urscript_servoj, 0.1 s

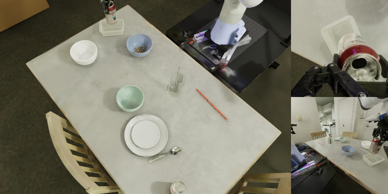R joints -30 27 -19 -103 11 129 5, 439 -481 184, -1 0 -100, 88 48 -1, 66. Camera 933 394 994, -31 -36 -88, -76 65 0
servoj([-0.5289, 0.4756, -0.3372, -1.7988, 0.1970, 2.2529, 0.0852])
rq_move(63)

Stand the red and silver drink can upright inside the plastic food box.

servoj([-0.5644, 0.5287, -0.3299, -1.7632, 0.2290, 2.2707, 0.0156])
rq_move(180)
